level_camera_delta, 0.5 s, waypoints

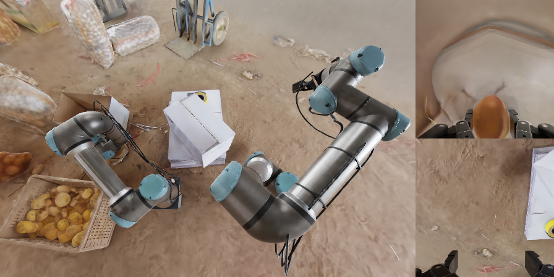R 419 583 533, 0 88 47, -100 -1 1, 87. L -821 1254 558, -22 96 18, -2 18 -98, 48. Camera 1299, -1 89 45, 100 2 0

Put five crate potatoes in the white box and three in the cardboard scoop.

R500500500500500500501 L500500500500500500515
